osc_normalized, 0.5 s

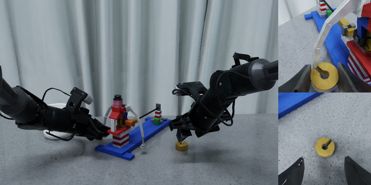R 427 -122 59, 60 23 -77, 35 -94 -1, 51. L 487 110 53, 61 -67 -42, -76 -64 -9, 33. Camera -287 31 369, 96 -3 -27, -3 -100 0

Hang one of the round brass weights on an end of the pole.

[0.000, 0.000, 0.000, 0.000, 0.000, 0.000, -0.04, 0.001, -0.002, 0.005, 0.000, 0.000, 0.000, 0.56]
